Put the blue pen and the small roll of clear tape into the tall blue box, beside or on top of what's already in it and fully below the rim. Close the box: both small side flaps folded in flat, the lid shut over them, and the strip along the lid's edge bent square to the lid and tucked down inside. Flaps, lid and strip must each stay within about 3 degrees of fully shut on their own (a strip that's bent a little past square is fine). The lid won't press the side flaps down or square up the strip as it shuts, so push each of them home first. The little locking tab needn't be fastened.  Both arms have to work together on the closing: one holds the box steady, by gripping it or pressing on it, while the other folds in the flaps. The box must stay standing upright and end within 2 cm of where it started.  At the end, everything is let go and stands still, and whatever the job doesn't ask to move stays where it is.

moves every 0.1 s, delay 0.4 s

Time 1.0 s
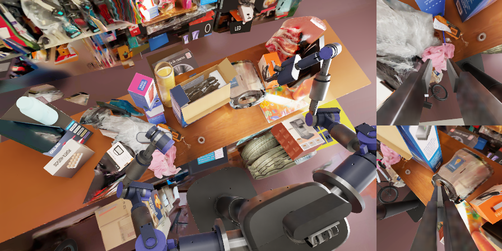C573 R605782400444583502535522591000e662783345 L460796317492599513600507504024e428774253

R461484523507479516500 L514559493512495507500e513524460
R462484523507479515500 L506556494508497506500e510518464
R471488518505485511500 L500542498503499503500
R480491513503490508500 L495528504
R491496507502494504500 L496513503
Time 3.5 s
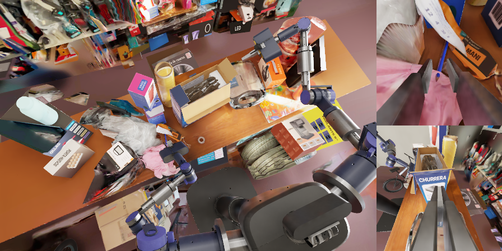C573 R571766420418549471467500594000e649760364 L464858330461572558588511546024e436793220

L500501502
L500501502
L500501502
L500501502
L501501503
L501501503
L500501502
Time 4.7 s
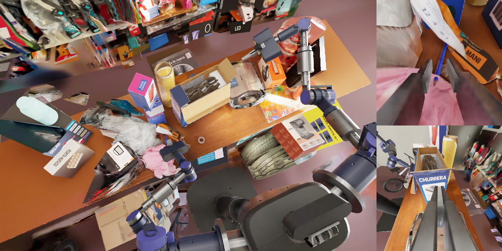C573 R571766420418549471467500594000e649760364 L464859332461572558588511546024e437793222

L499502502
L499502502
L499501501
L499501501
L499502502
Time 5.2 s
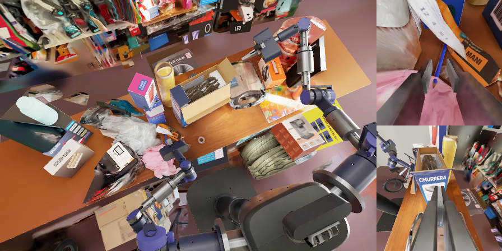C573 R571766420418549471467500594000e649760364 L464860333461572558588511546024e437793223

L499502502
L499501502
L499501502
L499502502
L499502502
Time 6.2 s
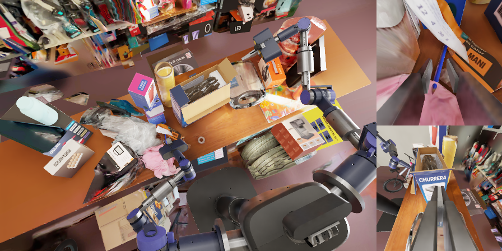C573 R571766420418549471467500594000e649760364 L463861335461572558588511546024e437793224

L499502501
L499502501
L499502502
L500500500
L500500500
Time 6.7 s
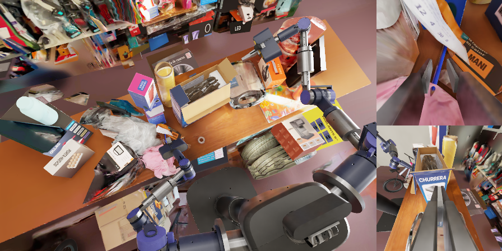C573 R571766420418549471467500594000e649760364 L463862336461572558588511546024e437792224

hold
hold
L499499501500500500490
L498498501500500500490
L497499502
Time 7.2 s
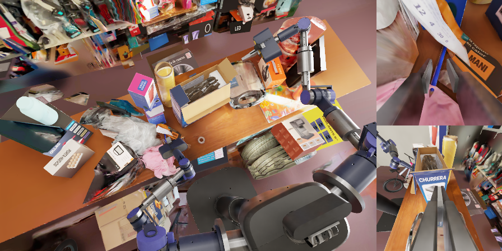C573 R571766420418549471467500594000e649760364 L462862336461572558588511546024e437792225

L497501503
L498503503
L499504501
L500504500
L500504500
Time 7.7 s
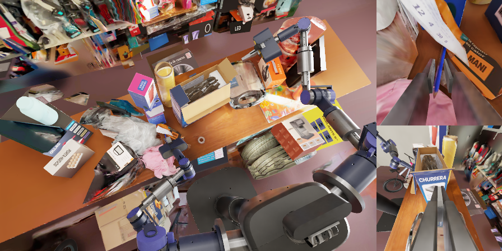C573 R571766420418549471467500594000e649760364 L463862337462572558588510546015e437792225

L500502500
hold
hold
hold
L499501500500500500485
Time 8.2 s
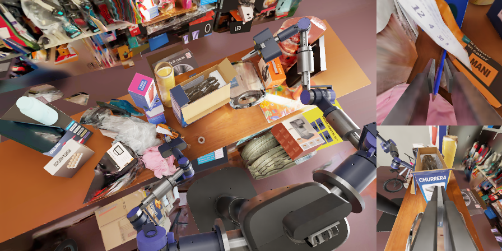C573 R571766420418549471467500594000e649760364 L462863338461571558588510546014e437792226

L500501500500500500485
L500501500500500500491
L500501500500500500491
L500501500500500500491
hold
L501495497498500499491
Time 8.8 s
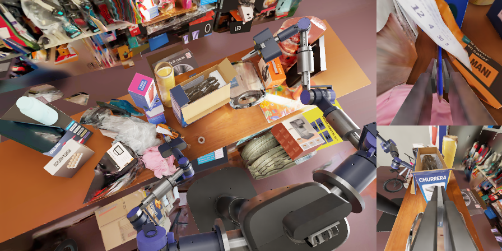C573 R571766420418549471467500594000e649760364 L461863338461571559588510546009e437792226

L502490494496500498491
L506489488495500497491
L509489483494500497491
L511489480495500498491
L512489476497500498491
L513482475
L512476476499500500491
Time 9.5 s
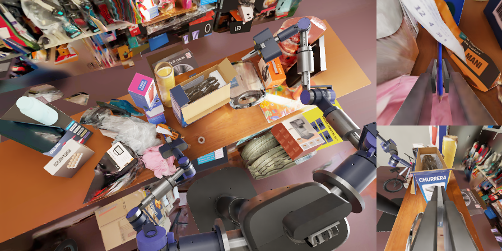C573 R571766420418549471467500594000e649760364 L464860334464576554589510545009e436792225

L510476480
L508478484
L504488492
L501497499
hold
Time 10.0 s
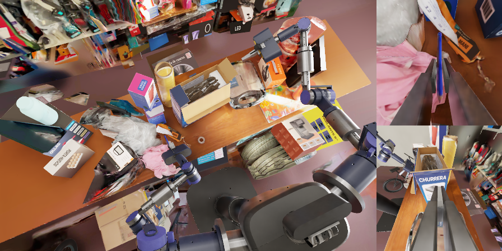C573 R571766420418549471467500594000e649760364 L470850321466580550589510545009e436793221

hold
L500487502498500499491
L499475505497501498491
L498458509497502497491
L498447510495502496491
L498442512495502495491
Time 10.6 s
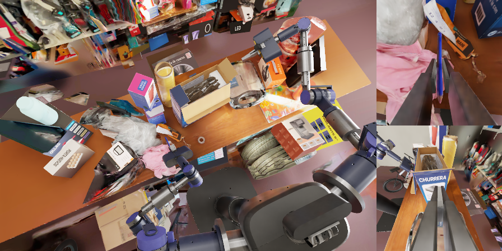C573 R571766420418549471467500594000e649760364 L472846318466580550589510545009e436793219

L499440512495503496491e510492534
L500440513496505496491e512490537
L502440513497506496491
L501439514497508497491
L502439515498510497491
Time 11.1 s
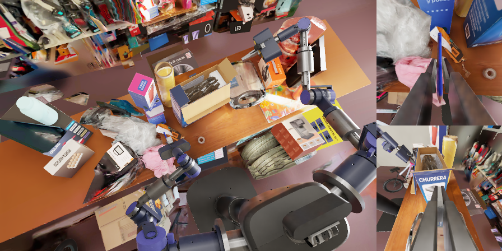C573 R571766420418549471467500594000e649760364 L470821322473586542591509540009e436789233

L504440516499512497491
L505440517499513498491e509471542
L510442522501516498491e510469539
L515445526503519497491
L523455533505522497491
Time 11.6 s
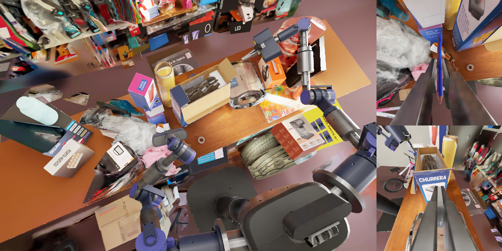C573 R571766420418549471467500594000e649760364 L471788329485590540597506525009e440779255

L530463540506525497491
L535476543507525496491
L538487545508524495491
L539499545508521496491
L540506545507518496491
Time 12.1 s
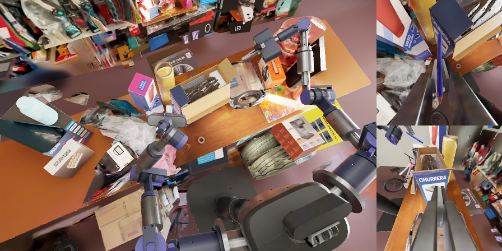C573 R571766420418549471467500594000e649760364 L478763341502589545600501493009e443764273

L539514543506514496491
L538520541506511496491
L534523536505509496491
L529523531503506497491
L521520523502504498491
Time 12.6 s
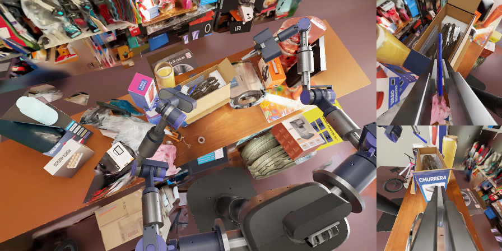C573 R571766420418549471467500594000e649760364 L500758368531580551586499449009e446759278

L515516517502503498491
L512516513502502499491
L511517512501502499491
L509520511
L507521510501500499491
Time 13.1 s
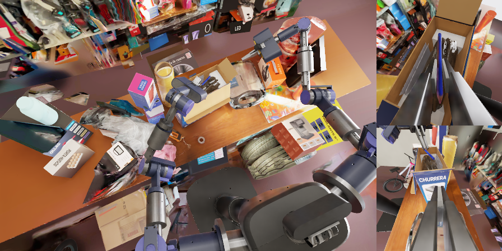C573 R571766420418549471467500594000e649760364 L516769385542575552578499438009e453760279

L506519508
L505518506
L503509504
L501502501
hold
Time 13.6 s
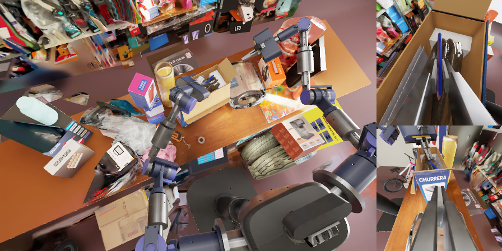C573 R571766420418549471467500594000e649760364 L520778391545573552577499436009e456762279

hold
L500500500501500500517
L500500500501500500517
L500500500500500500508
hold
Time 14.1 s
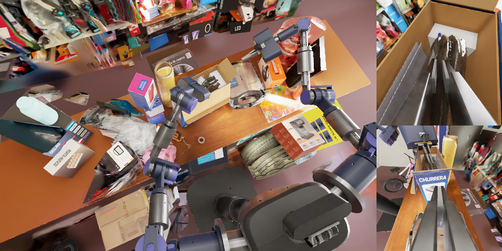C573 R571766420418549471467500594000e649760364 L522783393545573552577499436009e458763278

hold
hold
L497488498
L494476496
L498466482
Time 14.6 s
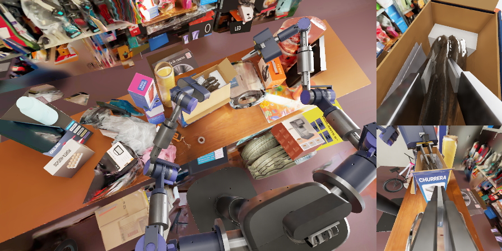C573 R571766420418549471467500594000e649760364 L522783393545572553577499436025e458763278

L501460468499499501500
L506470455497499502500
L510481447497499503500
L509498444497498503540
L508513443496498503540
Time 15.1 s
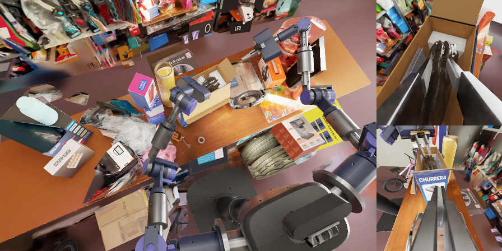C573 R571766420418549471467500594000e649760364 L522772387545573552577499436025e456762278

L506527447494498504525
L504534450494497504500
L502542456495497504500
L499548462495498504500
L496553469494497504500
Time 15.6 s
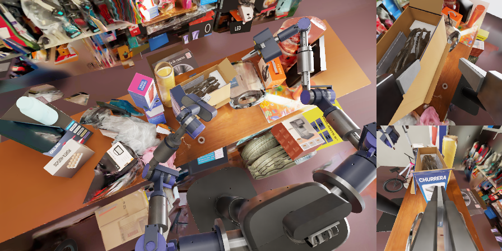C573 R571766420418549471467500594000e649760364 L526768358539578549579499439067e456769273

L494556474494497504500
L493558479495497504500
L492560482495497503500
L492560485495498503500e499518468
L491560488495498504500e501515472
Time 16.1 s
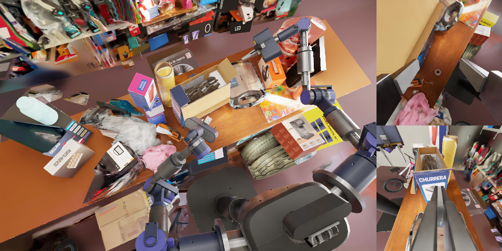C573 R571766420418549471467500594000e649760364 L526790339531585543582499443069e456781260

L491558493495497504500
L491557497495497503500
L493545499496498502500
L495533500497499502500
L498526501
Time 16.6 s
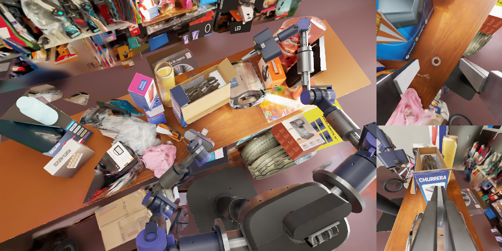C573 R571766420418549471467500594000e649760364 L521825330522591535585500448069e454791242

L499522502
L501520504
L503518505
L502509503
hold
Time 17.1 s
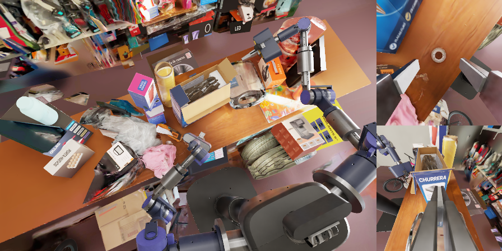C573 R571766420418549471467500594000e649760364 L518845330518593531587500450069e454793238

hold
hold
L503511501499500501500
L505522503
L505525505
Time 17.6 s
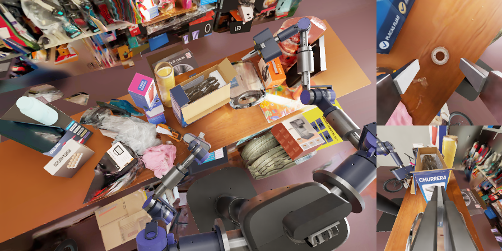C573 R571766420418549471467500594000e649760364 L518851332518594531587500450069e455793238

L505526506
L504519504
L502511503
L501505502499500500462
L500501500499500500462
L500500500500500500481
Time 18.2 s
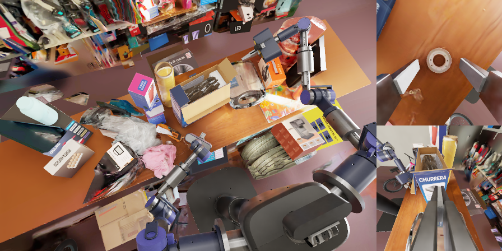C573 R571766420418549471467500594000e649760364 L520861334517594530587500450069e457794238

L500500500500500500486
L500500500500500500486
L500500500500500500486
hold
hold
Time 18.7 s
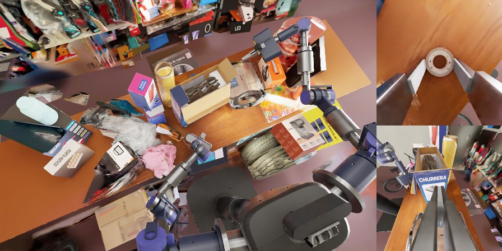C573 R571766420418549471467500594000e649760364 L521865334517594529587500450046e458793239

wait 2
L498487496
L496473492
L498457492501501500490
L500444493500503500490
L503439495500504500490
L504437498501504500490
L504436503500505500490
L503436507500505499490
L502436511501504499490
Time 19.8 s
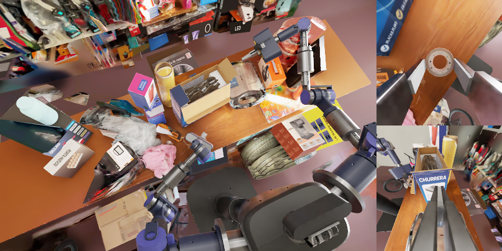C573 R571766420418549471467500594000e649760364 L521847330518594529585500448046e456793240

L501436514501504500490
L499437518501505500490
L498438521501505500490
L495440527500505500490
L493443532500505500490
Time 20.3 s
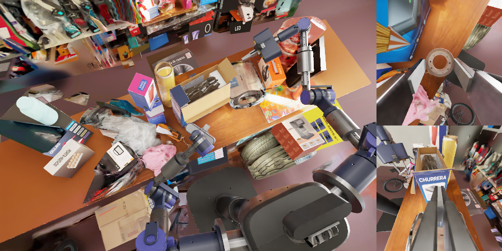C573 R571766420418549471467500594000e649760364 L522810333520594527580500440046e457783257

L490449539501505500490
L488454544501505500490
L485465551501505499490
L483475556501505499490e492452523
L482497553500503500490e494464516
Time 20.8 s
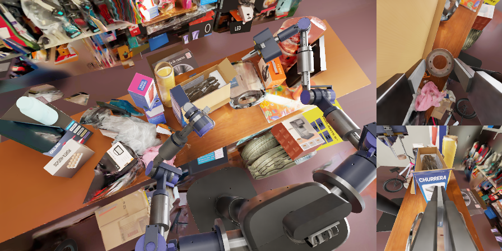C573 R571766420418549471467500594000e649760364 L519779347523594525574500433046e460763278

L482516549500502500490
L488523534
L493522522
L496522514
L498523509
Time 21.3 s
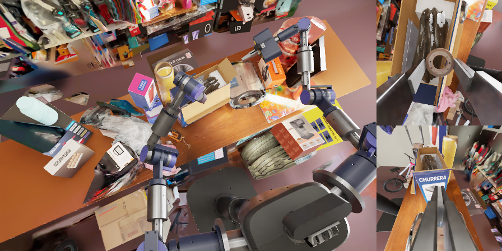C573 R571766420418549471467500594000e649760364 L511768374526594524568500426046e458742290

L500521507
L501521504
L500511502
L500503500
hold
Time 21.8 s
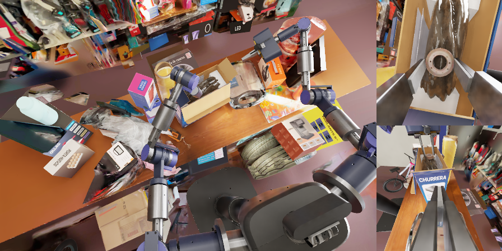C573 R571766420418549471467500594000e649760364 L508780384526594524567500426046e459740291

hold
hold
L500499500500501500514
L500500500500501500514
L500500500500500500505
hold
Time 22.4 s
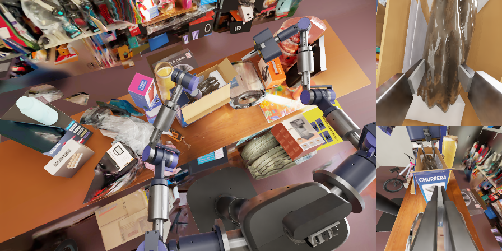C573 R571766420418549471467500594000e649760364 L508785385526594523567499426046e460742290

hold
hold
L497488498
L495475496
L496464483
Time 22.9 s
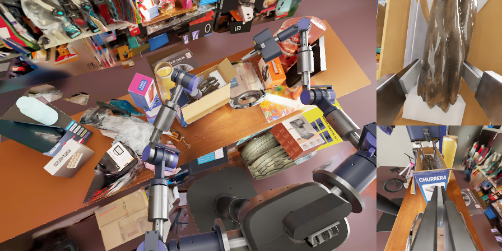C573 R571766420418549471467500594000e649760364 L508785385526594523567500426060e460742290

L496458470
L497466458
L498475449501499500500
L495493444502498499500
L493507442503498498500
L490524447504496497500
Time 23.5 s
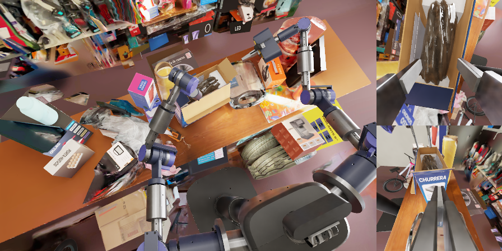C573 R571766420418549471467500594000e649760364 L507769375526594523567500425060e455742289

L487534453506494496500
L486546465508492495500
L485555477510490494500
L484559486511489492500
L483561493511488492500
